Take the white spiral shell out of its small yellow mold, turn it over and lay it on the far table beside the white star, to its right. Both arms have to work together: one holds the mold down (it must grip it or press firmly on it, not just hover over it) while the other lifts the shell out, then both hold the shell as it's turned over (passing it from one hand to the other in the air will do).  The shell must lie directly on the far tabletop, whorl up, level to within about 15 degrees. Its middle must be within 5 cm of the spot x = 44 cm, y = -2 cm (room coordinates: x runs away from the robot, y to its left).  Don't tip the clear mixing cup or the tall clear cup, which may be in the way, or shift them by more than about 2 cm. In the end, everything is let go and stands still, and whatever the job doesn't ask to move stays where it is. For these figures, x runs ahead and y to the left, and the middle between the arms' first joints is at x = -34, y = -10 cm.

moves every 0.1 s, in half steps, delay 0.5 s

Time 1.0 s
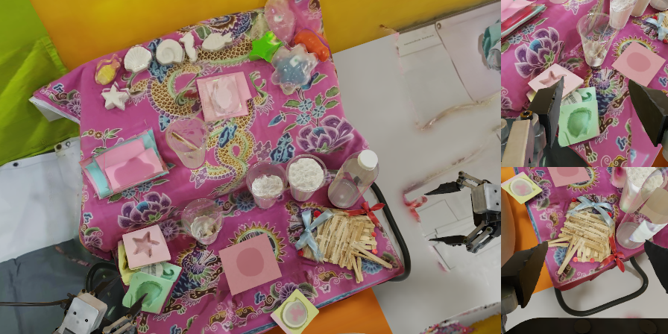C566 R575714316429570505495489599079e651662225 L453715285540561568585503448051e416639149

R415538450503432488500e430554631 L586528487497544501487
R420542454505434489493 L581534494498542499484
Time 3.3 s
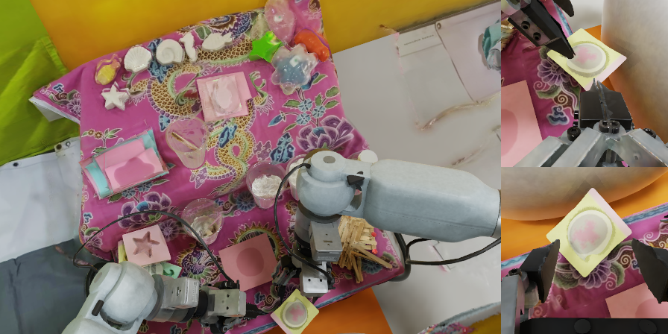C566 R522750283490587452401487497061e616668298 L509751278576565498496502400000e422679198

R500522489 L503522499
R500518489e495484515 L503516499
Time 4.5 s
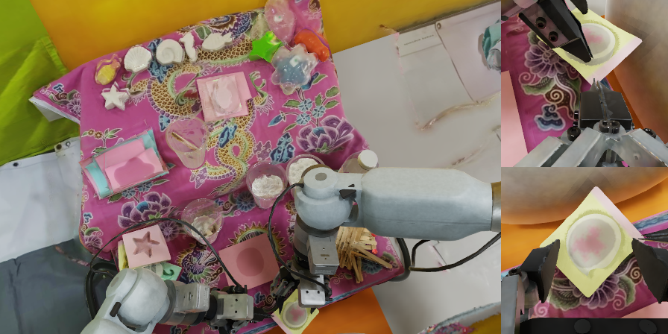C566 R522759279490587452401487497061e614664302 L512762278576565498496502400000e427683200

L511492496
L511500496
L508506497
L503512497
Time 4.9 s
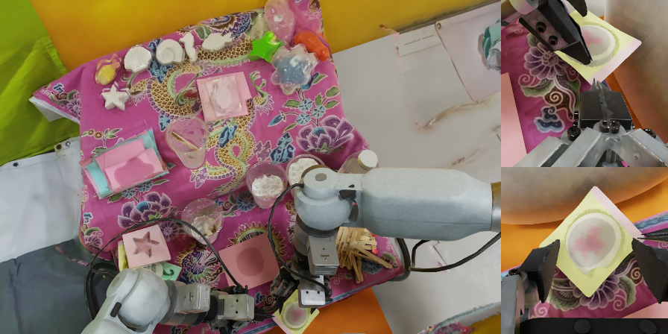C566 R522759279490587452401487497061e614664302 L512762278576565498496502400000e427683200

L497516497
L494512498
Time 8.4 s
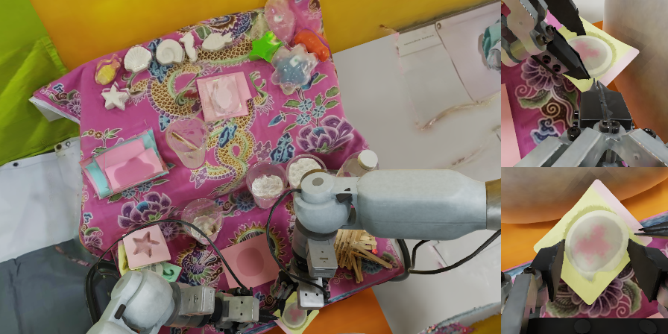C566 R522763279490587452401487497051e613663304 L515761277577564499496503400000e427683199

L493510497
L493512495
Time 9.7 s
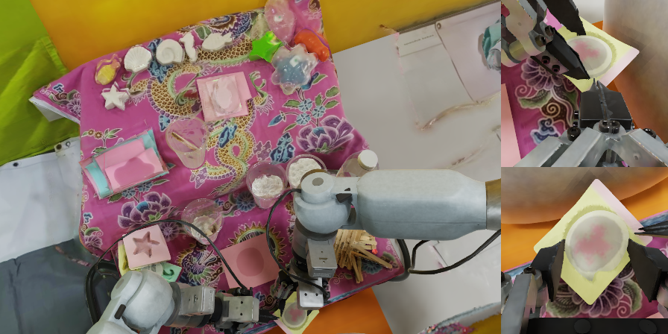C566 R522763279490587452401487498051e613663304 L515761277577564499496503400000e427683199

R473408547512486527490e533448514 L494504498
R472414540514484528490 L496498498
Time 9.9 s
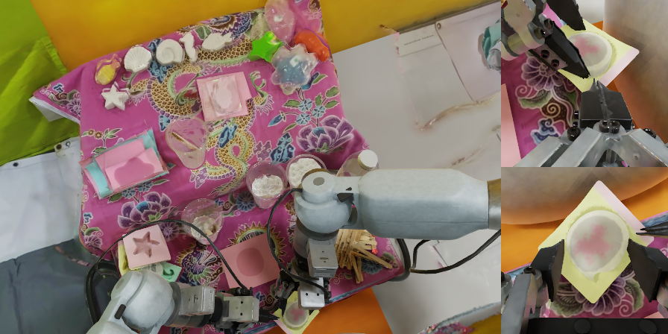C566 R523761279491587452401488498051e614662304 L515761277577564499496503400000e427683199

R464420532519482537490 L487476501
R456422531526478546490 L475454502
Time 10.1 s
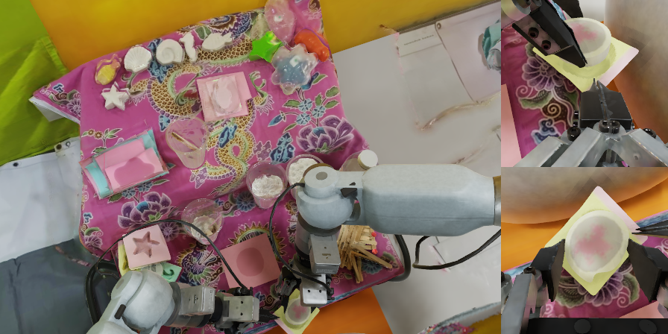C566 R523756281490588453401487497051e615660305 L515761277577564499496503400000e427683199

R453424519529474550490 L455426504
R448428510528470551490 L442410499
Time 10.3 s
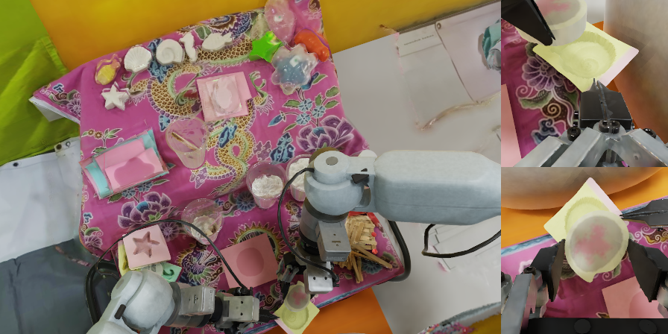C566 R522748286485589456402480493051e619655306 L515761277577564499496503400000e427683199

R448432504527470553490 L438410502499496497500
R451434507528472551490 L446418503498492495500
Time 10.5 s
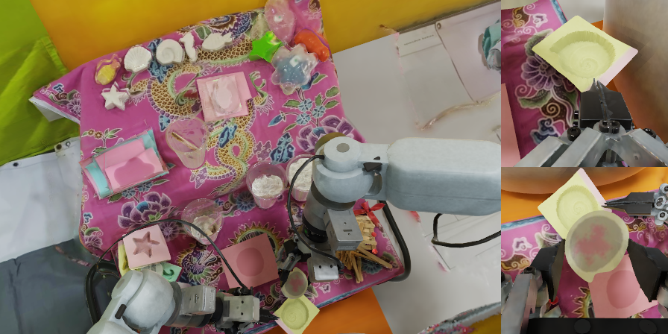C566 R519741291478590461406471485051e623651306 L515761277577564498496502400000e427683199

R455436504526472551490 L452426510489482486514e462456481
R452434505526472551490e528480481 L458428517481474479510e469460482
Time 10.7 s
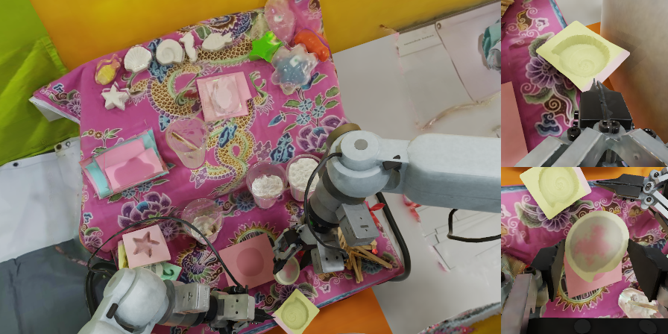C566 R515734296466589469413458474051e628648304 L511755276576564498496501400000e424681198

R455436509526474551490e518476493 L456436531475464472516
R456438511528472551490 L462436538470456463509
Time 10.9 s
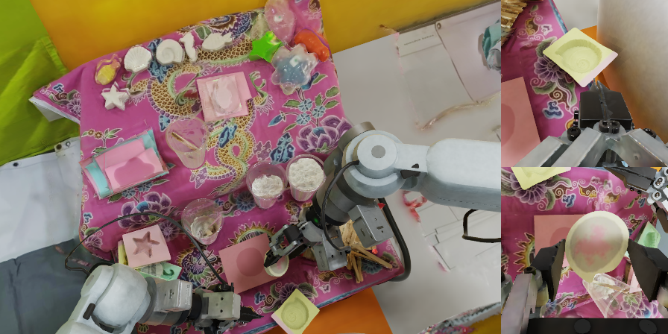C566 R510727299453584475426447459051e633647300 L505746276577564498497501400000e420676195

R458442512527474549490 L464446537468456464514
R457444514527474549490 L468452534469458467511
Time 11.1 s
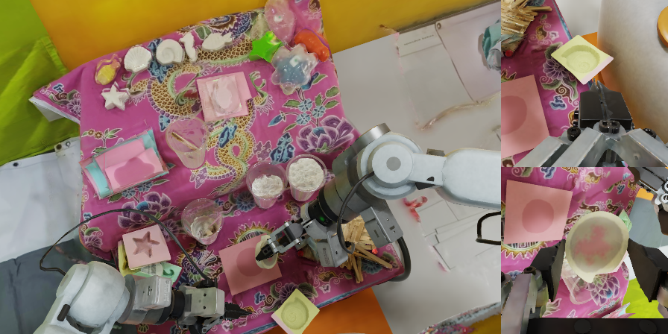C566 R505721301440577479442440446051e637646297 L500737276579561500501498400001e416672193

R454442515527474549490 L472452534470458468516
R455444518527474549490 L473454532471460466511
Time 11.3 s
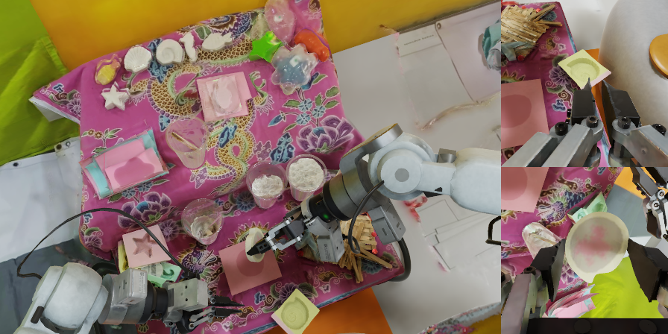C566 R500715302429567480460437434051e640645295 L497729279585553504511490401010e413668191

R461452514523478543490 L475450533471460466515
R467458516520482535490 L475450533471460466511e507486455
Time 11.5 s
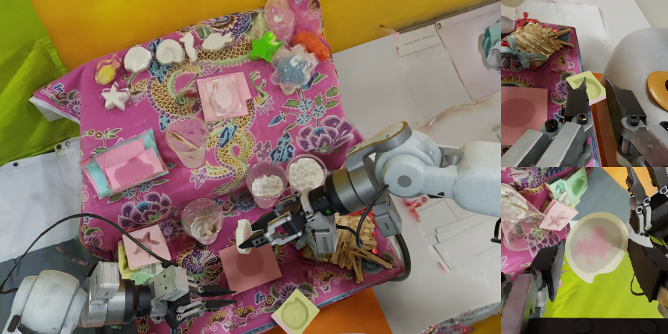C566 R496708304419555479479440423051e640644295 L494722282590541513524476406017e413668188

R476466511513486525490 L476448529471460466516e505482452
R483474510508492517490 L476452529471462466511
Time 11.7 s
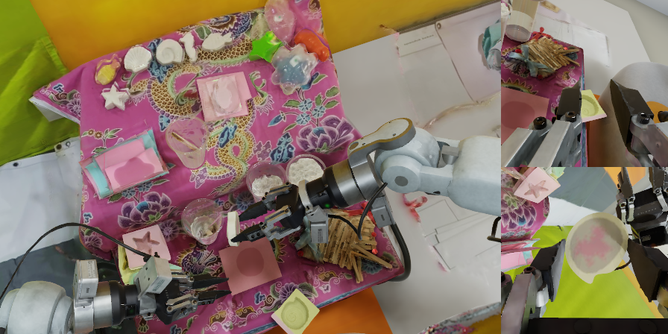C566 R492702306412542476497446416051e639645295 L491716286592532523535462414025e414667184

R490484502503496508490 L481448529471462466516
R494488498 L480446531471460466511
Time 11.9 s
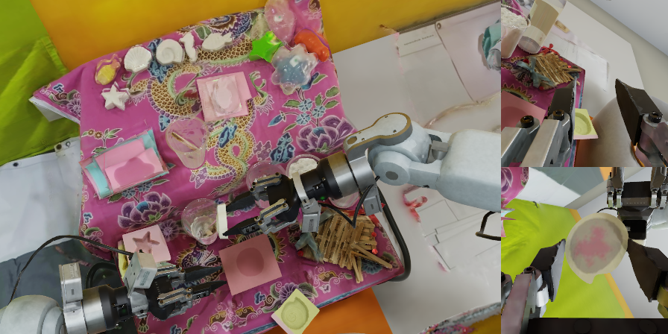C566 R487697307409529471514456411051e636648297 L489711290591522534541448425034e415667179

R495488496 L486450522478468471513e501474463
R496490494 L490458518483474475508e491470476
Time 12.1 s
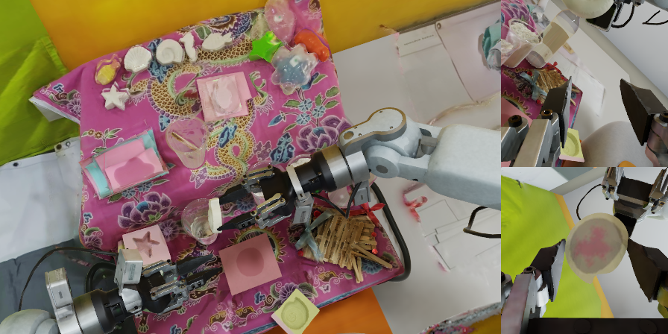C566 R485694309408521467524464410051e633650298 L486705294587515546544435438042e416666174

R496490494 L494474513487482485507
R496490494 L499480506491490490500
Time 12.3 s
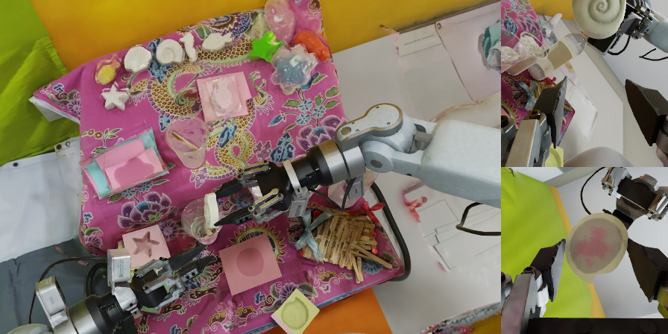C566 R484693310408518466527468409051e631651299 L483700298581510558543423453051e418665169

R498490495 L496486505496496494500
R498494495 L499494502e493492501
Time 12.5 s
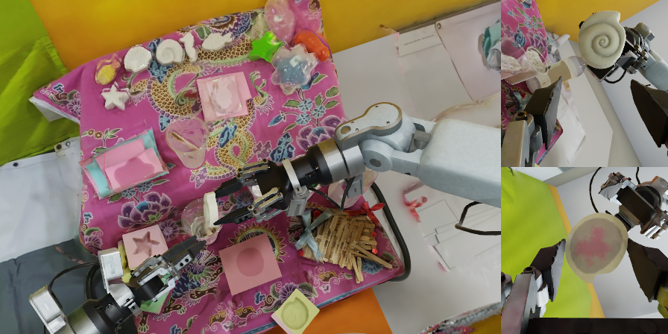C566 R484693310408518466527468409051e631651299 L481695302573507568538413467059e419664164

R499496497
hold
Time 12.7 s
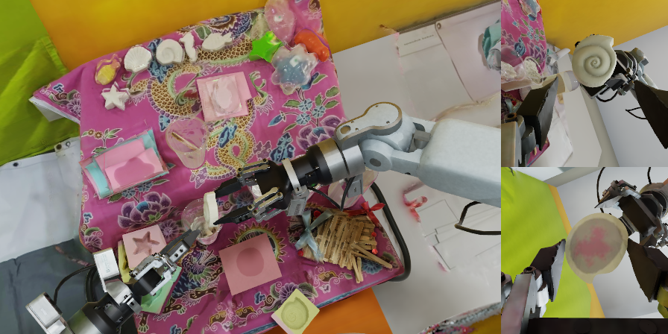C566 R484693310408518466527468409051e631651299 L480691304567506574534409476065e419661162

hold
hold
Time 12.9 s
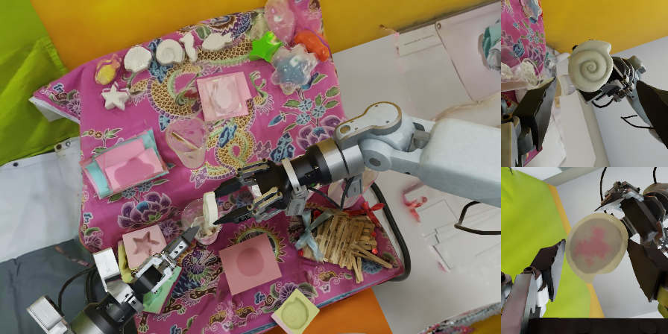C566 R483692310408518465528468409051e631651299 L480690305565505576531407480067e419660161

hold
hold
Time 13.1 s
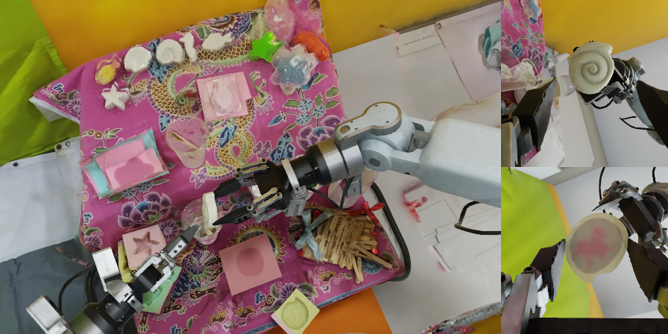C566 R483692310408517465528468410051e631651299 L479689305565505576531407480067e419660161

hold
L506502511496498498500
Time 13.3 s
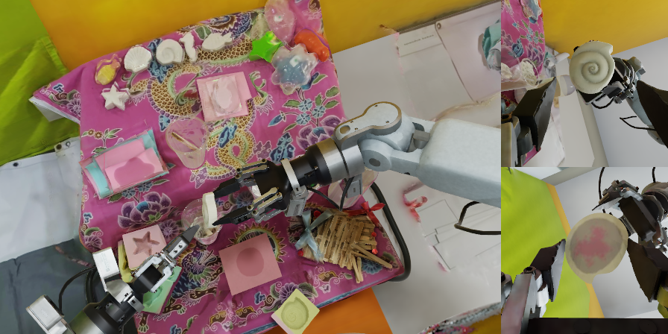C566 R483692310408517465528468410051e631651299 L480689305565505576531407480067e418660161

L514506523493498497500
L525504528
L526504531496500498500e498522530
L518504523e491508525
L513502515
L507502505500500500492
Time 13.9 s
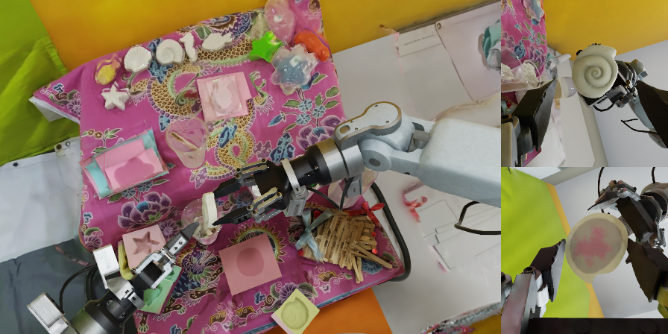C566 R483692310408517465528468410051e631651299 L480690307564507576531407482067e419661162

L502502501500500500492
L500502500500500500493
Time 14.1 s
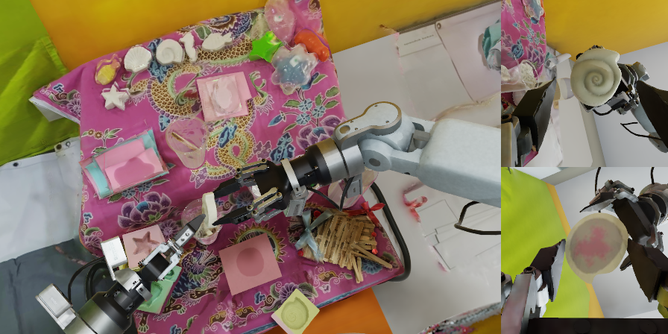C566 R483692310408517465528468410051e631651299 L482690310564507576530406484067e419664165

hold
hold
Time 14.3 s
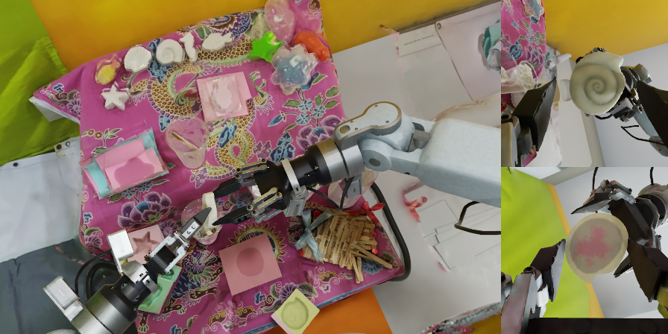C566 R483692310408517465528468410051e631651299 L484690312564508576530406484067e419665167

hold
hold
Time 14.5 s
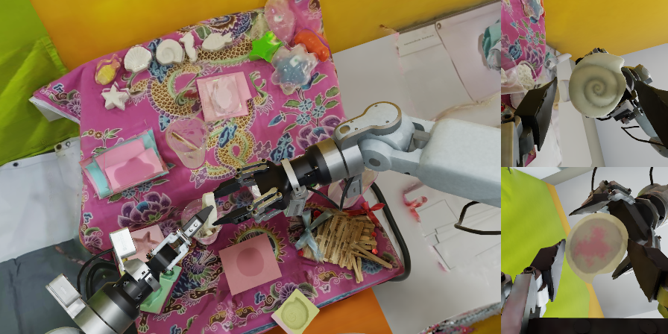C566 R483692310408517465528468410051e631651299 L485690312564508576530406484064e419665168

L503502499500500500492
L501502498500500500492
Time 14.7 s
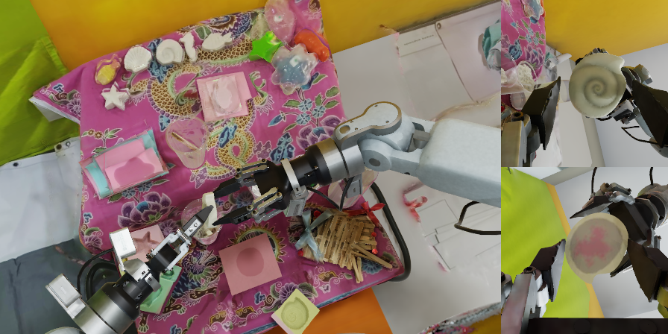C566 R483692310408517465528468410051e631651299 L485690312564508576530406484060e419665168

L500500500500500500484
L500500500500500500484
L497502501500500500484
L497504501500500500484
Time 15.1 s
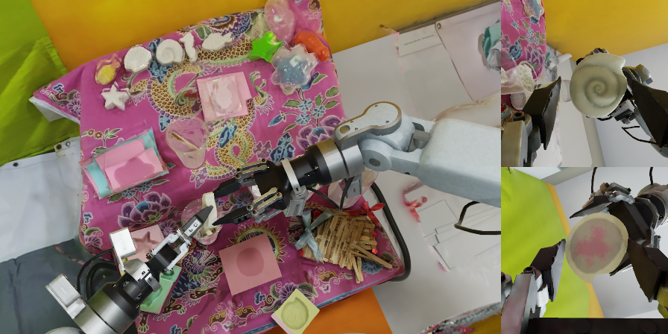C566 R483692310408517465528468410051e631651299 L485690312564508576530406484058e419665168

L497504501499500502492
L497502501499498502492
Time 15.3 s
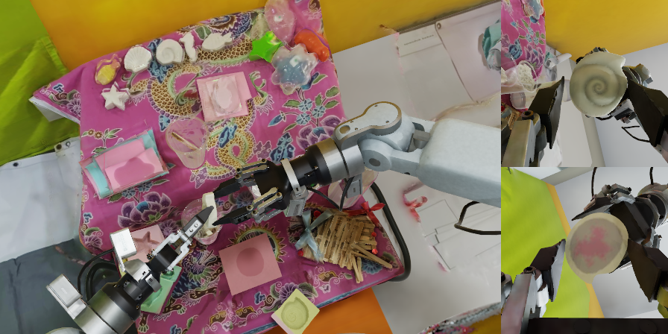C566 R483692310408517465528468410051e631651299 L485690312564507576530406484052e419665167

L498502499499498502492
hold
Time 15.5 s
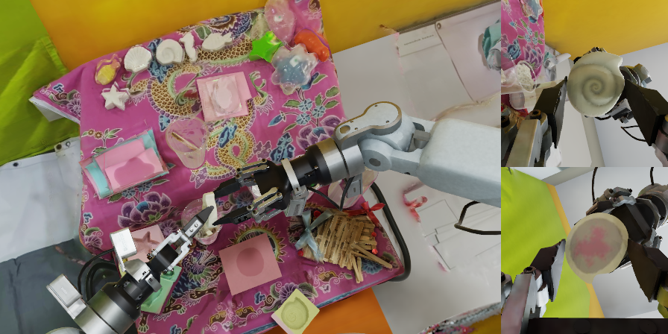C566 R483692310408517465528468410051e631651299 L485690312564507576529406484048e419665168

hold
hold
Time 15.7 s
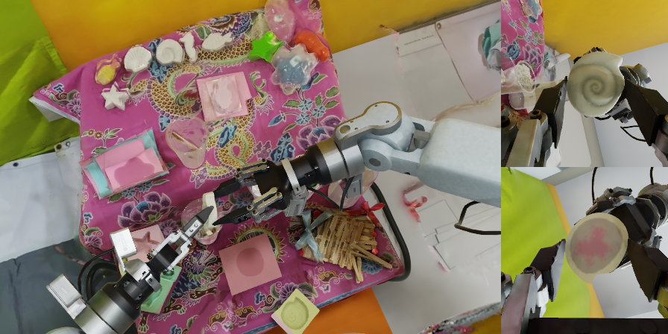C566 R483692310408517465528468410051e631651299 L485690312564507576529406484048e419665168

hold
hold
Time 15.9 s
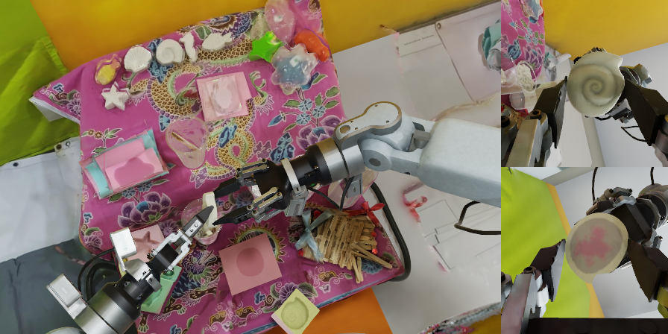C566 R483692310408517465528468410051e631651299 L485690312564507576530406484048e419665167

hold
hold
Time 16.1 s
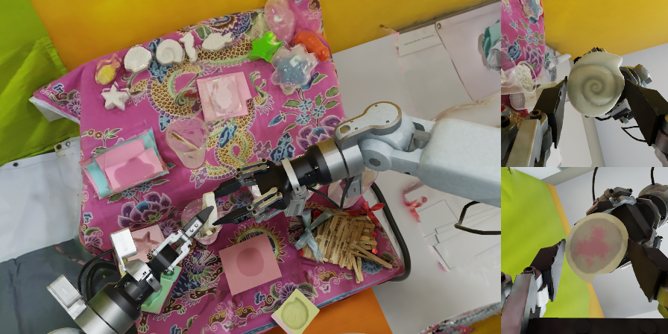C566 R483692310408517465528468410051e631651299 L485690312564507576530406484048e419665167

hold
R500500500500500500520
R500500500500500500520
R500500500500500500515
R501504503500500500505 L506488501
L506490501
R501504503 L506492501
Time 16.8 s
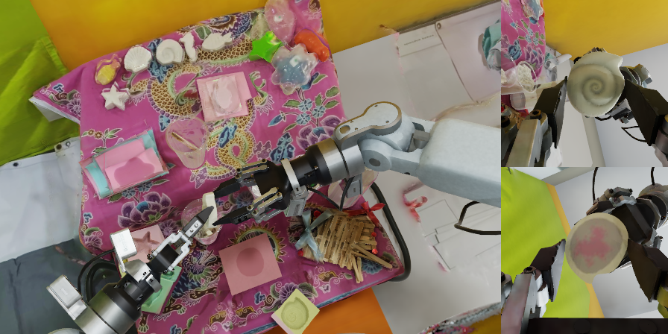C566 R483692310408517465528468410053e631651299 L485690312564508577530406485048e419665167

L504496500
R511502505
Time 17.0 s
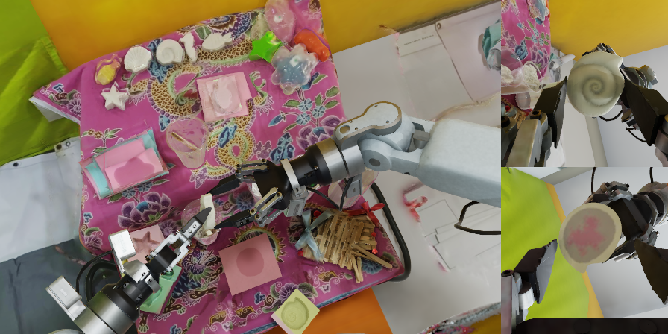C566 R483691309408517465529468410067e631651299 L484692312563509577531406486048e419665167

R520498509
R539494517 L490500493
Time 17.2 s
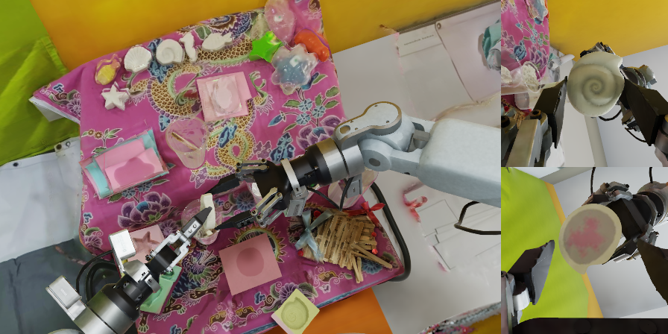C566 R483691309408517465529468410070e631651299 L484691312563509577531406485048e419665167

R548490521 L477498488e477470497
R559490526 L456502507497500512490e466462509
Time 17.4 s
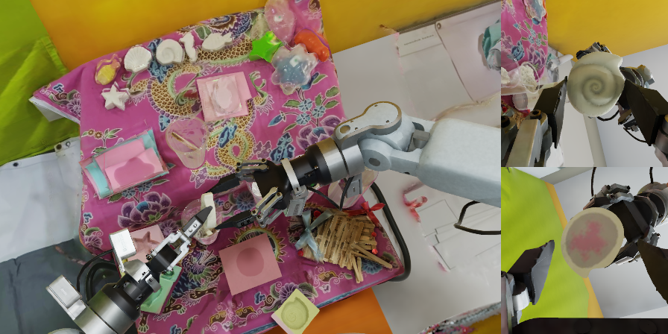C566 R483691310408517465529468410070e631651299 L484691312563508577531406485048e419665167

R562488527 L447506527495500526490
R556490527 L442500562496498544490
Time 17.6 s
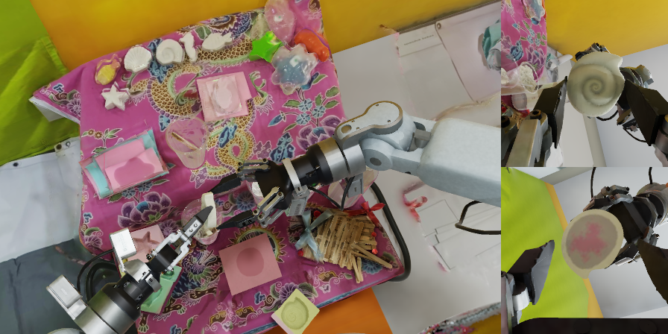C566 R484691310408517465529468410070e632651299 L485690312564508577530406485048e419665167

R547492523 L443500586495498557490
R533494514 L445490596494500559490
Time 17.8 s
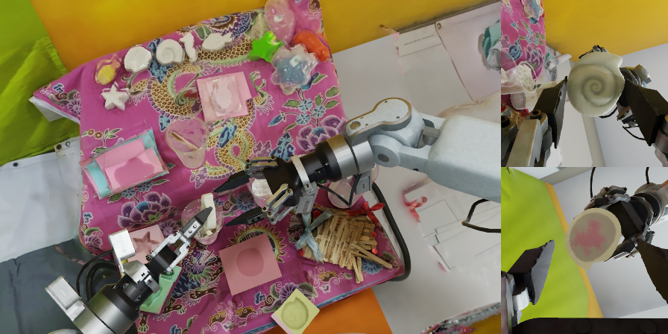C566 R489690311408517464529468410070e634649298 L484690311564507577530406484048e418664167

R521496511 L447492597494500559490e470498605
R510496507 L444494598496500559490e471492612
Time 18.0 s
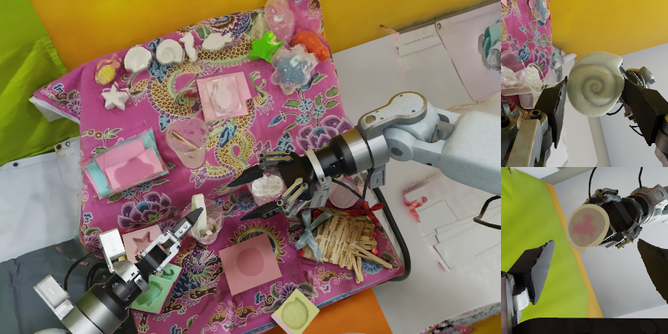C566 R495689313408517464529468410070e637647297 L479691313564513576535408486048e415660169

R505498504 L443498595494500559490
L443500602494498559490
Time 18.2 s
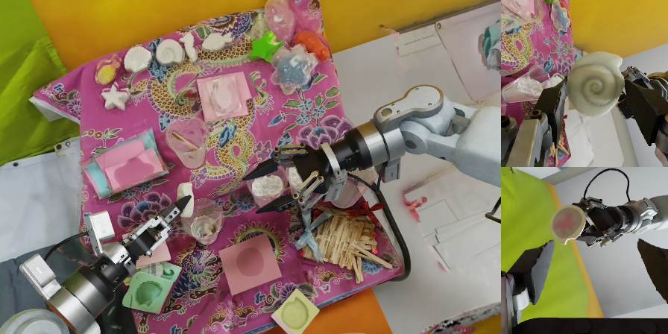C566 R500688316408517464529468410070e640644295 L473692320559526576552415488048e412660174

L441500605493498560490
L449512602494498554490e476420631
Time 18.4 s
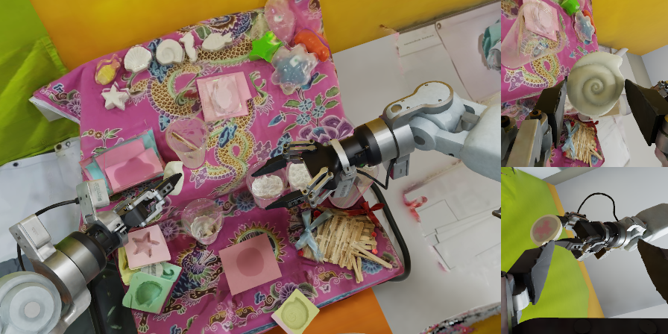C566 R503688317408517465529468410070e641643294 L468692329552541575569429490048e409661183

L451526598494498550490
L462548593494498539490
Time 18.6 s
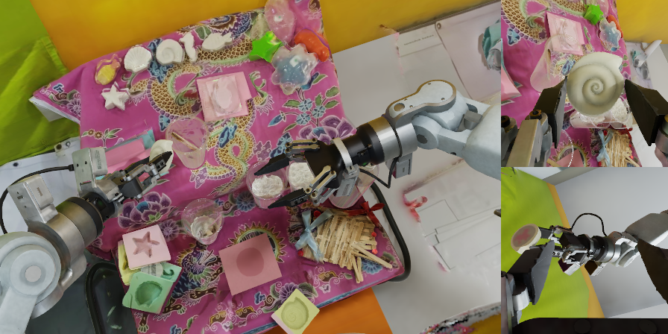C566 R504688317408517465529468410070e641643294 L462693339542553574584446492048e407660195

L473556588494498528490e526478596
L480576581495498515490e530486583
